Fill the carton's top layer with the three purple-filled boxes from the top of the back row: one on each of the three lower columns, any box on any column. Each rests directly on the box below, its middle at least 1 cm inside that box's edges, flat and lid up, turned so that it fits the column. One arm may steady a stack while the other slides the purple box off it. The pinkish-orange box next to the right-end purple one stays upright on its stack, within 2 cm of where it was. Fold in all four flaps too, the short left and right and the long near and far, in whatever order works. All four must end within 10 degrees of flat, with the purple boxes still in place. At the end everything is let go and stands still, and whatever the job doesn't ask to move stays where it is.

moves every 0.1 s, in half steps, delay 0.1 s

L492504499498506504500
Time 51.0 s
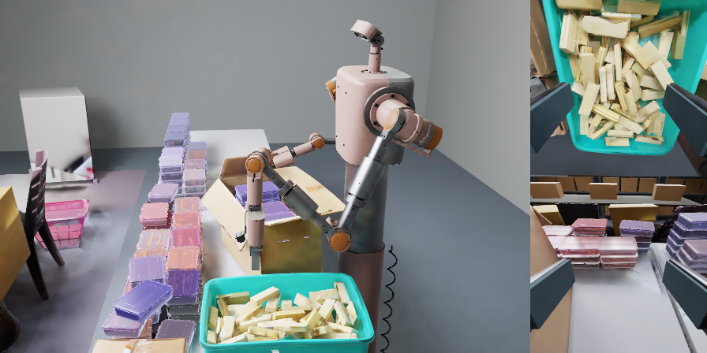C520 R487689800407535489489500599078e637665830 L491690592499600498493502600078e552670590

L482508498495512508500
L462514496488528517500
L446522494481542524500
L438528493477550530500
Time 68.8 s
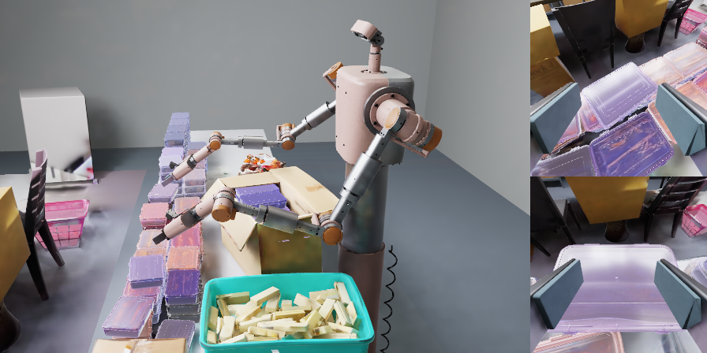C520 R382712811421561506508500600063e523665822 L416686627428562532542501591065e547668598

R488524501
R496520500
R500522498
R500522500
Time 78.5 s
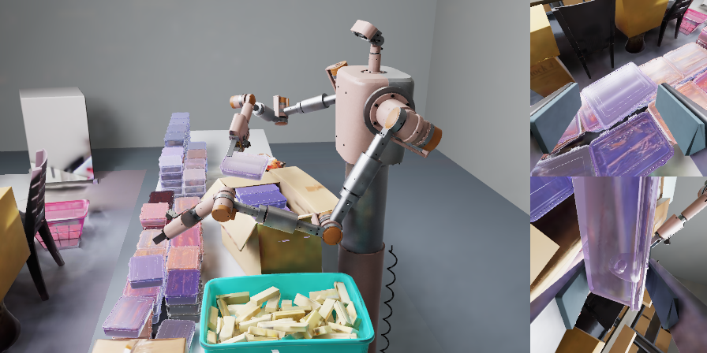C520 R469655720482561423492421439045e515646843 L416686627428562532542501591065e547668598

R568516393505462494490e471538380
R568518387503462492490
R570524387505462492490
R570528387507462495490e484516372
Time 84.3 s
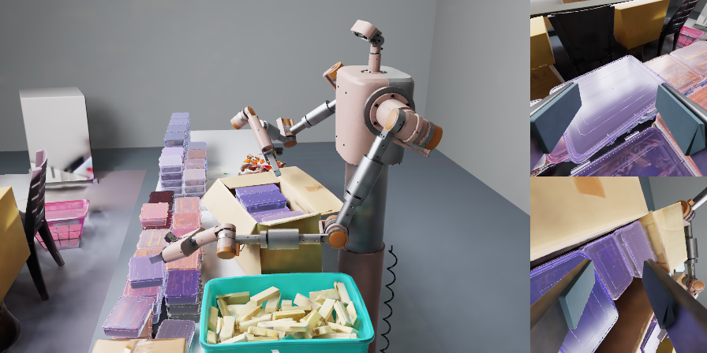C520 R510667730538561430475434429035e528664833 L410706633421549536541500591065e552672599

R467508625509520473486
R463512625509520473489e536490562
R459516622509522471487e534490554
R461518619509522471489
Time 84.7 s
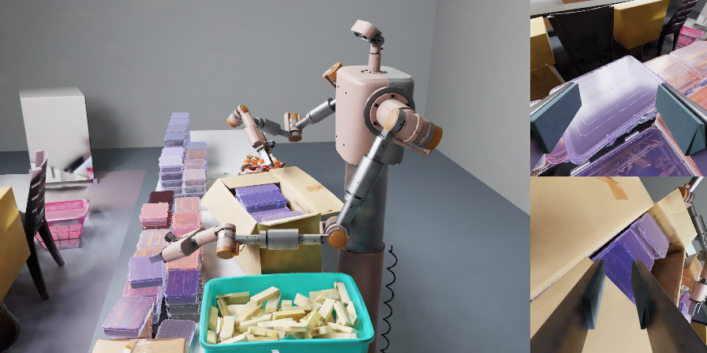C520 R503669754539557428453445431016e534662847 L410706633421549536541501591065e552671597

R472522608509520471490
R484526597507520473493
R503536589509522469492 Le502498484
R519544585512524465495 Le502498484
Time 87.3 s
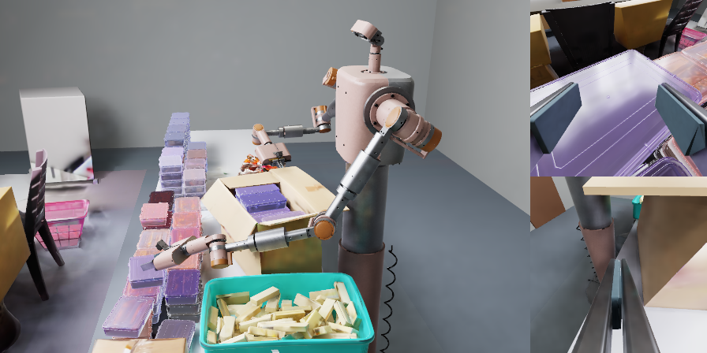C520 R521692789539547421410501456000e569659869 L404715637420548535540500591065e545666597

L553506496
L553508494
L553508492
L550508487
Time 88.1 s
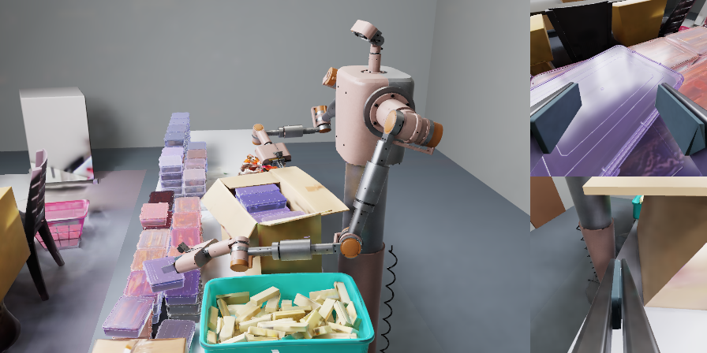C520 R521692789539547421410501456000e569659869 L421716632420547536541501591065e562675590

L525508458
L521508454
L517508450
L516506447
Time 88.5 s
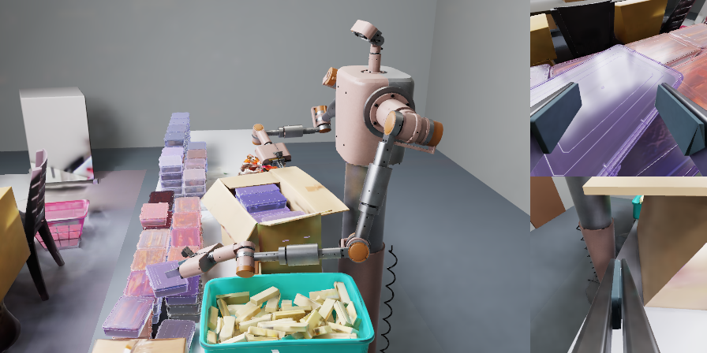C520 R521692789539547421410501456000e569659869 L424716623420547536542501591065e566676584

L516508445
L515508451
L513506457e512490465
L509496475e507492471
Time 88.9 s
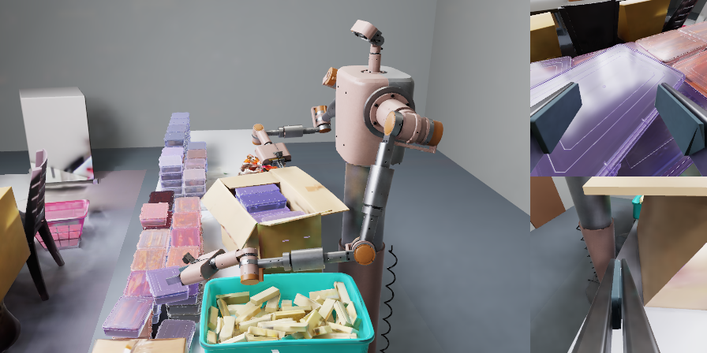C520 R521692789539547421410501456000e569659869 L427716613419547536541501591064e568674578

L505484490
L504476498
L504470498
L521466490
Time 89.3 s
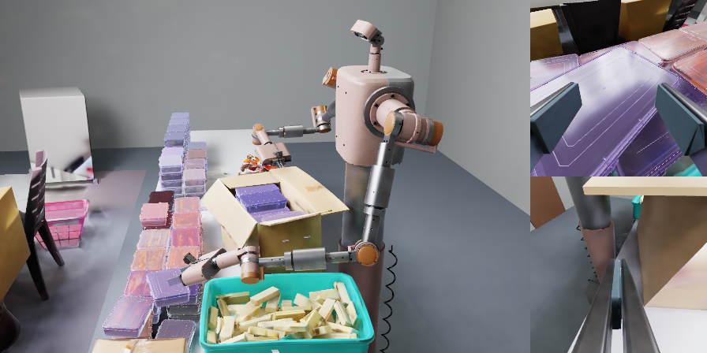C520 R521692789539547421410501456000e569659869 L428712612420549536541500591064e571673574

L538464482
L540472482
L532480485
L517490492
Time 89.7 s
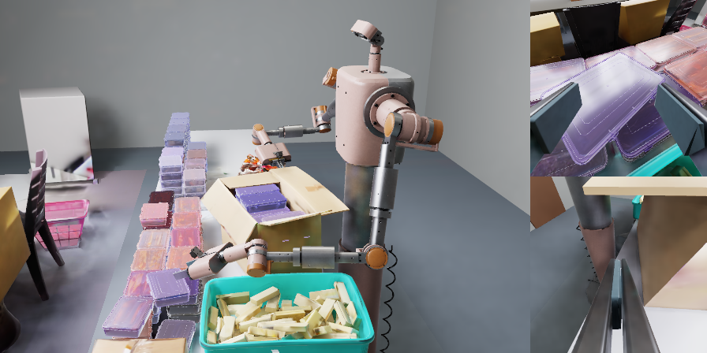C520 R521692789539547421410501456000e569659869 L435707609420549536541500591064e575673570

L506498497
hold
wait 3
L504498496489504505500
L507496493481506506500
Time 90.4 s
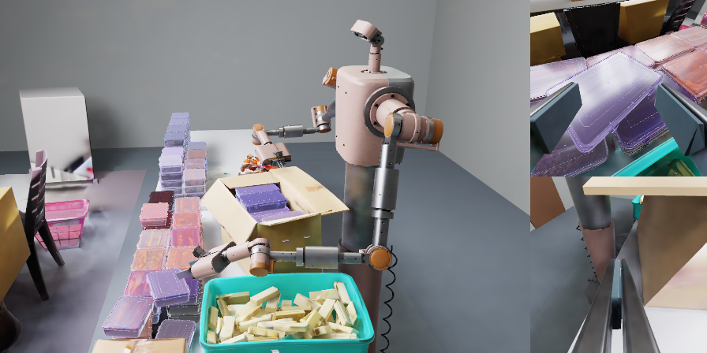C520 R521692789539547421410501456000e569659869 L436706608420549535542503591064e578673568

L520492484453516511500
L529486477428526516500
L533496473413532521500
L531510471407534522500
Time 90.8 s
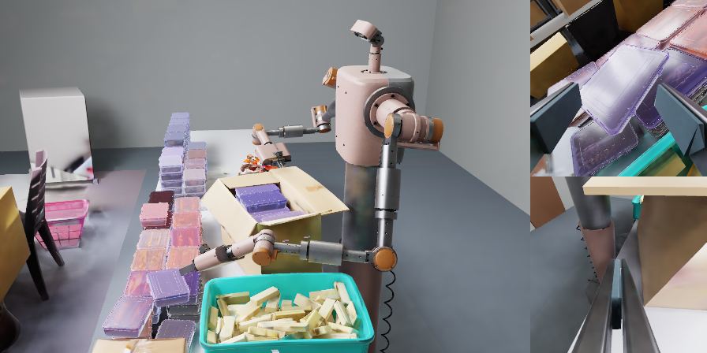C520 R521692789539547421410501456000e569659869 L441704604419553524552547571064e581672565

L527534475412532519512
L522546478422528518512e541538549
L515538488449518511506e542552579
L511526495477506506500
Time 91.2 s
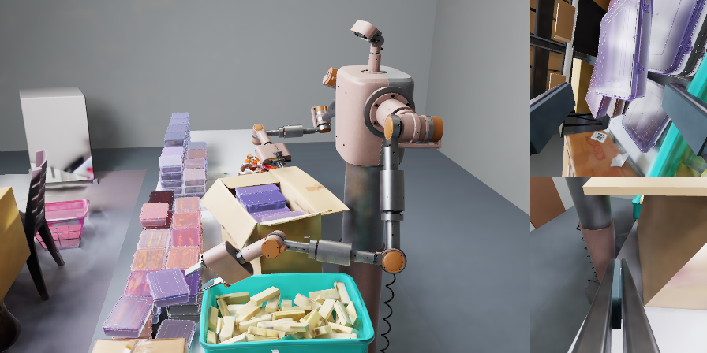C520 R521692789539547421410501456000e569659869 L446713600416554511555580523077e586674566

L502510498492502503500
hold
hold
hold
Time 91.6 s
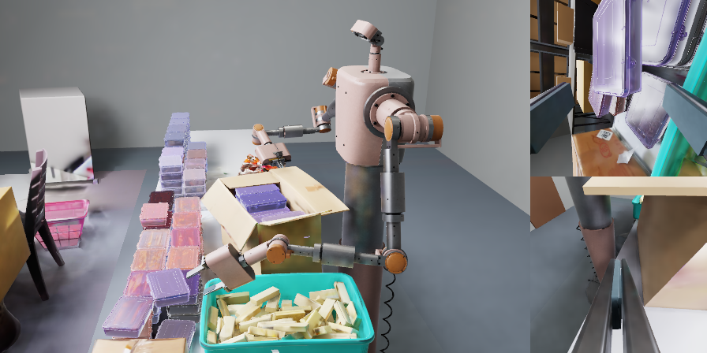C520 R521692789539547421410501456000e569659869 L446713599415552510553583519078e588678573

hold
L488512503
L474526503
L461534504500502500500
L455536505e461508542
L455532505e464512554
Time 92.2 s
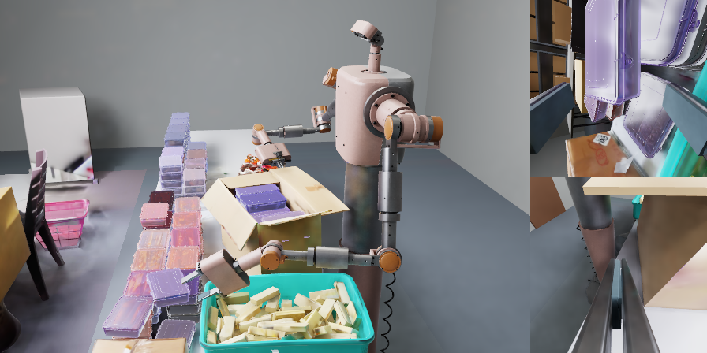C520 R521692789539547421410501456000e569659869 L439720600415553510553583516078e583678576

L459526508
L463520504
L467520505
L479510504e481504528
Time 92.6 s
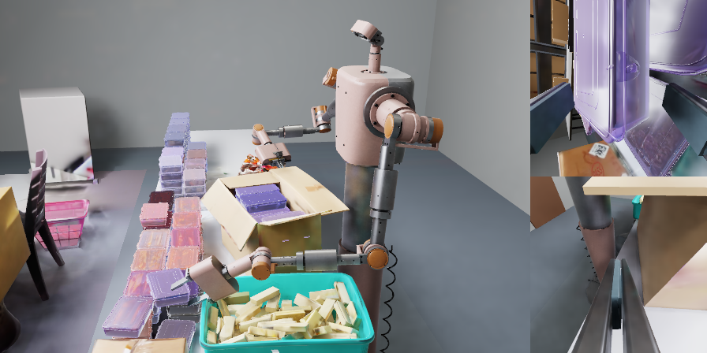C520 R521692789539547421410501456000e569659869 L432725600415553509553583519078e577679582

L494502501e495506526
hold
hold
hold
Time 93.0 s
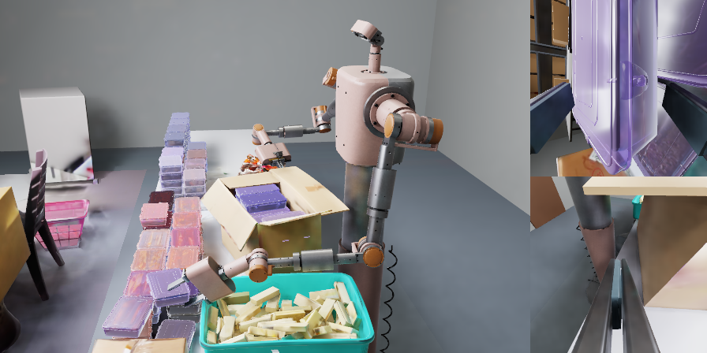C520 R521692789539547421410501456000e569659869 L430725601415552510553583518078e575679585

hold
L498496500500500500482
L498492500500500500482
L494482499500500500471
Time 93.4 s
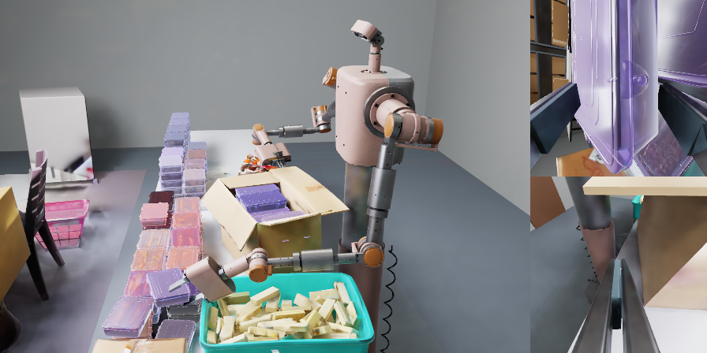C520 R521692789539547421410501456000e569659869 L431724601415552510553583519062e575680586

L494476497500500500476e495506524
L492464497500500500466e495506528
L492460499502500498471
L488456497500500500472
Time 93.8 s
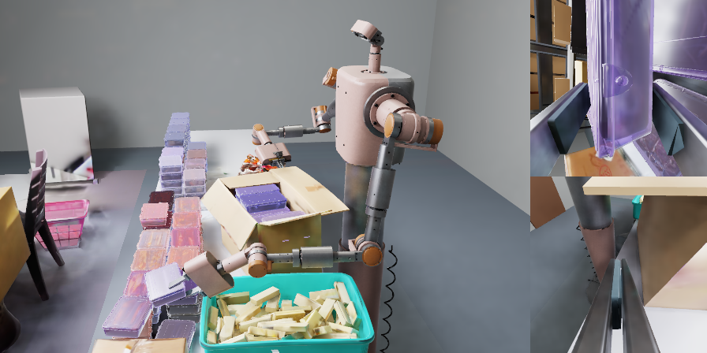C520 R521692789539547421410501456000e569659869 L429718600416553510554582519046e574680588

L488454497500500502475e488500515
L492446497500500502478e492502521
L496438500502500500479
L504434502500500500479
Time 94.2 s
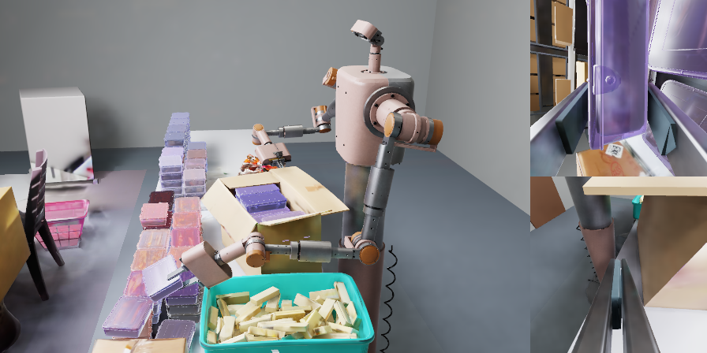C520 R521692789539547421410501456000e569659869 L428709600416554511555582518042e573680590

L510434503
L506458503
L500484500
hold
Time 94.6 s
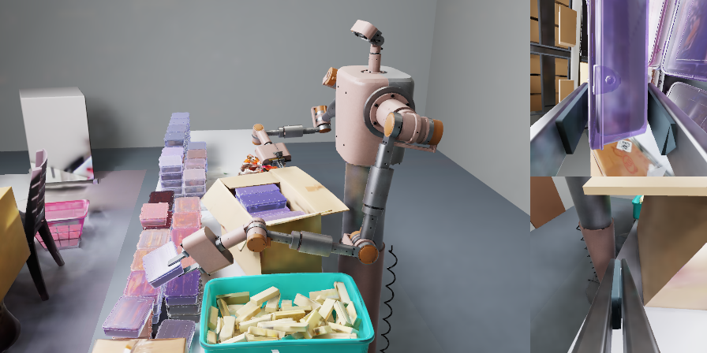C520 R521692789539547421410501456000e569659869 L430700601416553510554582518042e572680590

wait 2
L507492509500504500490
L512484517500508500490
L532462542498520496490
L548444561497532494490
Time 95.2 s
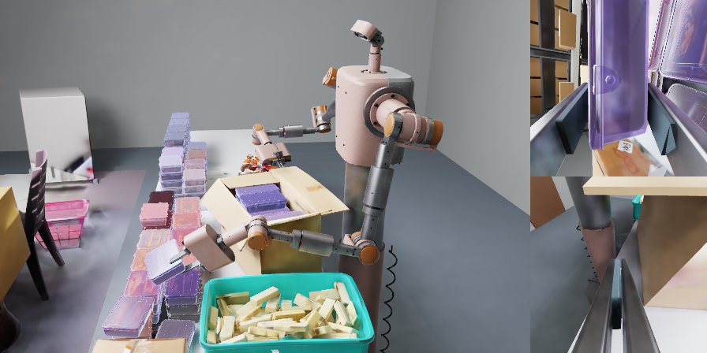C520 R521692789539547421410501456000e569659869 L433697604418555516557581514042e572679587

L558428577497540492490
L566422581497544492490
L569416590497544492490
L571416592495544491490
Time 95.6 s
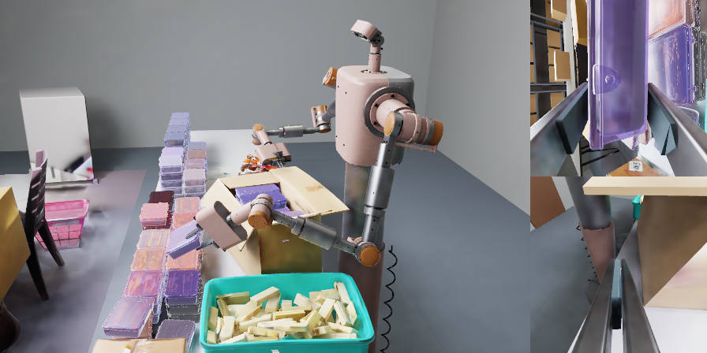C520 R521692789539547421410501456000e569659869 L446682621430561537563577494042e569674577

L567422590495542493490e452458457
L563426585497536494490e449458464
L563432585497534494490
L563432587497536494490
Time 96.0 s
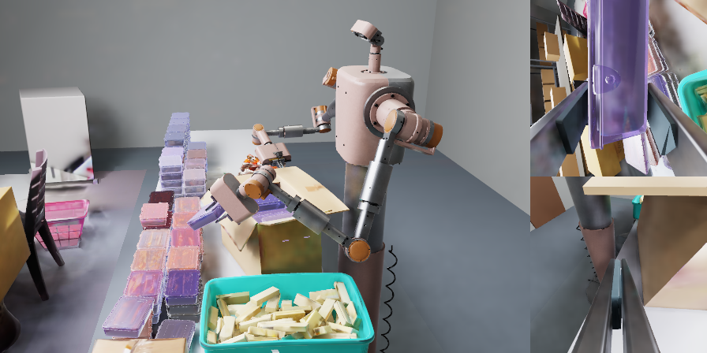C520 R521692789539547421410501456000e569659869 L460668639446565553563573474042e559666571

L563432589497536494490
L565434591497536494490
L563444589497536494490e435454509
L560454583497534494490e439454510
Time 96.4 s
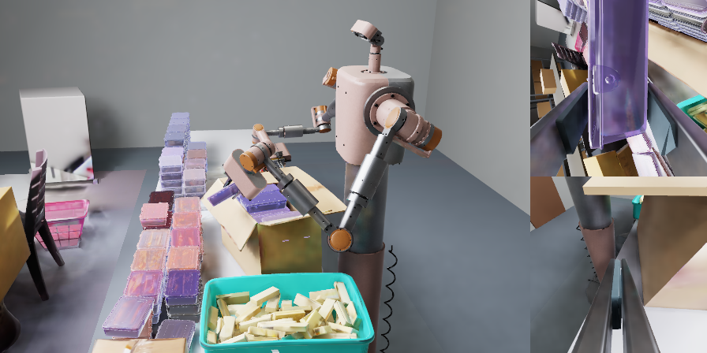C520 R521692789539547421410501456000e569659869 L473655658464569563558569457042e547659573

L562470579497540492490
L566482581497544490490
L572512582495554487490
L578536583496564485490
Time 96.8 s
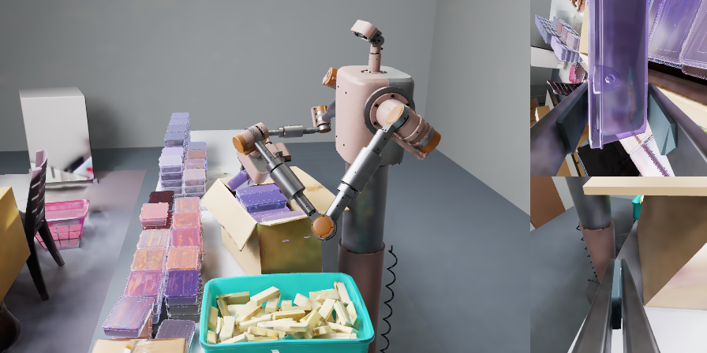C520 R521692789539547421410501456000e569659869 L487652674490572568545565438042e537653579

L565560569496554485490e472488537
L552572558495542487490e483496530
L532584540497522494490
L517590530498508496490
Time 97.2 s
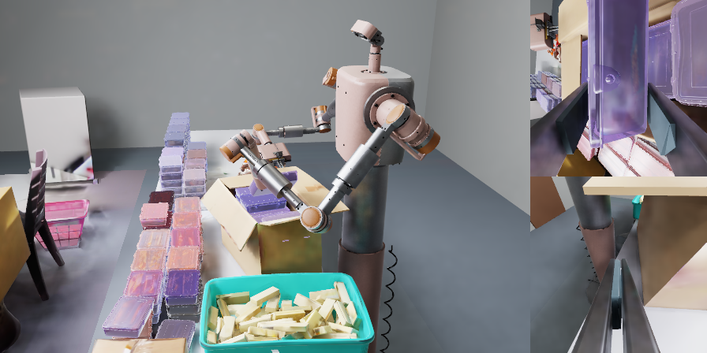C520 R521692789539547421410501456000e569659869 L497666686516574565528559425042e533652585

L508574515
L505556507e515514492
L504540500e512508485
L505538494
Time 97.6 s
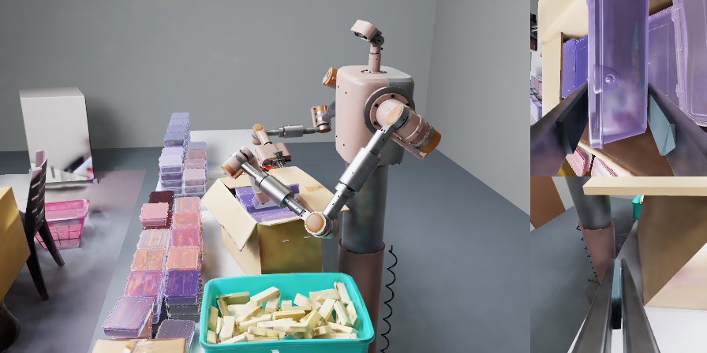C520 R521692789539547421410501456000e569659869 L499678688518574564527559424042e537657587

L502530500
L499522508
L497514514
L494510517
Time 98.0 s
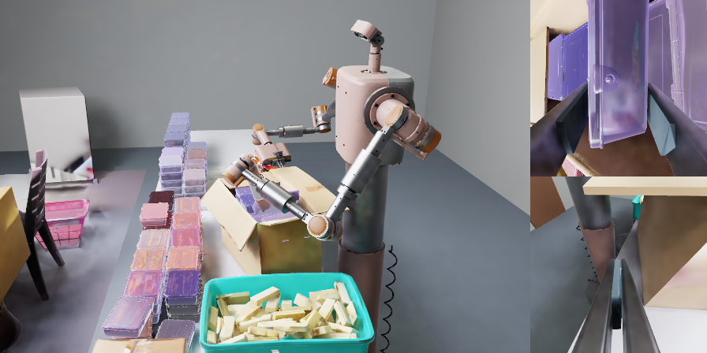C520 R521692789539547421410501456000e569659869 L498684688518575564528559424042e538658586

L494514517502500500514
L494520515500500500508
L495524513500500500516
L497524512500502500512
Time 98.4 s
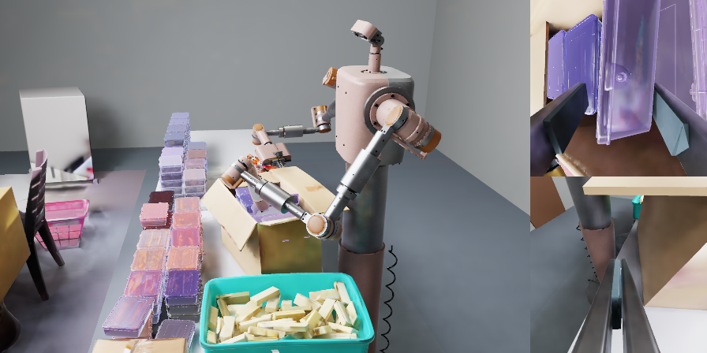C520 R521692789539547421410501456000e569659869 L497686692518574565528560425059e538658589

L497522510500500500519e498498502
L495520510500500500514e496496502
L496502498
L494484483
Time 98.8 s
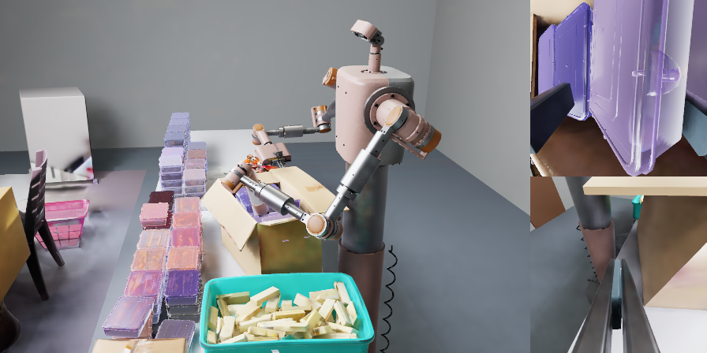C520 R521692789539547421410501456000e569659869 L496690693518574565528559424078e537658589

L494476479
L492476477
L492476477
L492476479
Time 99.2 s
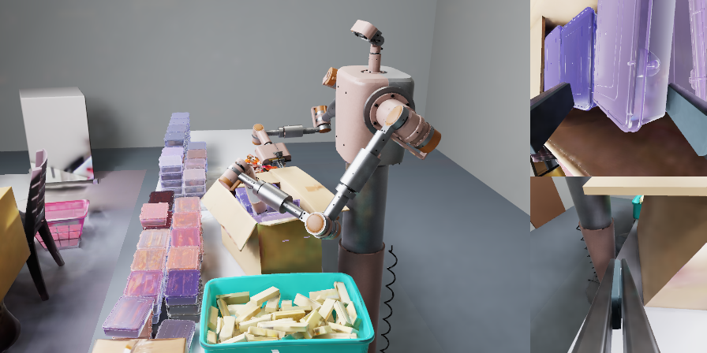C520 R521692789539547421410501456000e569659869 L495685689518574565528559424078e537657587

L497486488
L500496496
hold
hold
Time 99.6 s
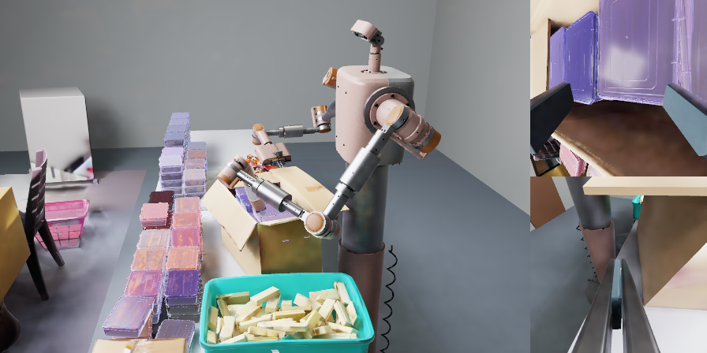C520 R521692789539547421410501456000e569659869 L494683687518574565528559424078e536655585

hold
L497490490
L494480481
L495450475
L499426474500498498500
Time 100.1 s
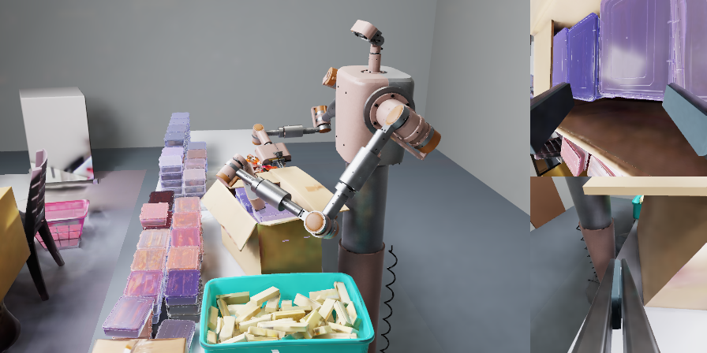C520 R521692789539547421410501456000e569659869 L494679684518574565528559424078e536654583

L509440457500494498485
L517464439500490496485e519484436
L522480422501486494477e535488415
L526484410501484494481
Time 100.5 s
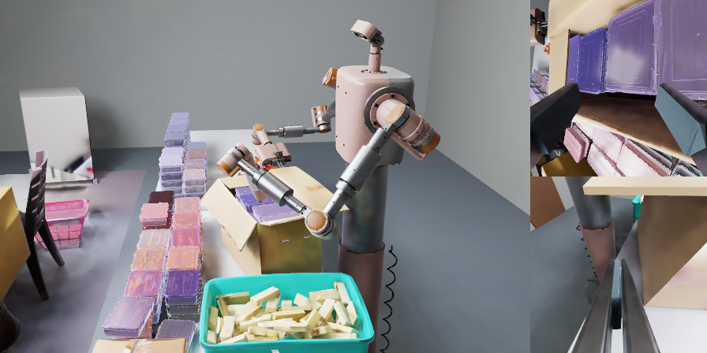C520 R521692789539547421410501456000e569659869 L497669673516573566535558427054e538650573

L528486406501484494476
L528486406501484492481
L528486406501484492476
L528484406499484492481e564470412
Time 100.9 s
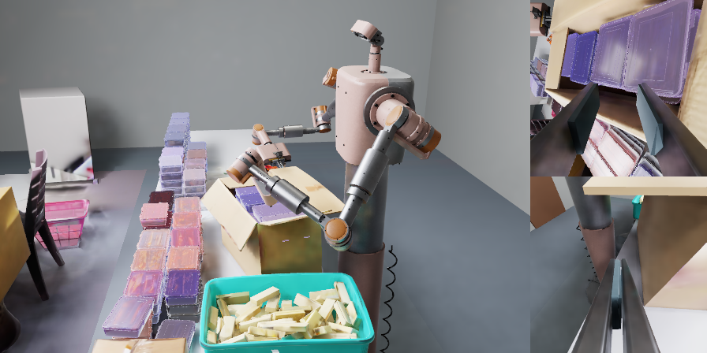C520 R521692789539547421410501456000e569659869 L502665655512571569546557432021e549648557

L530484407499484492479e568460411
L530486405499482492484
L534486393501480492500
L537484383501480492500
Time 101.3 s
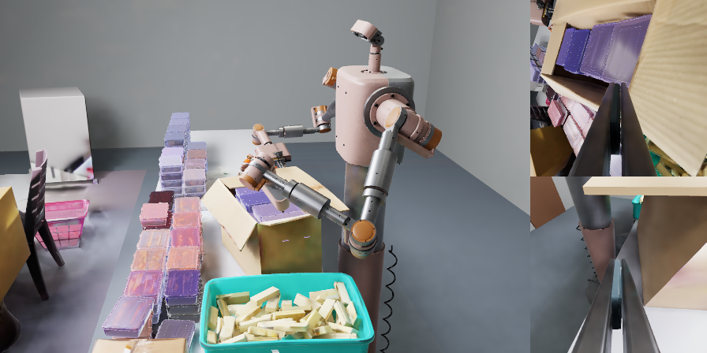C520 R521692789539547421410501456000e569659869 L509662635508571570558554439000e564641541

L533506399499482492500e596448430
L527528418499486492500e584454447
L522562448499492494500
L515586469
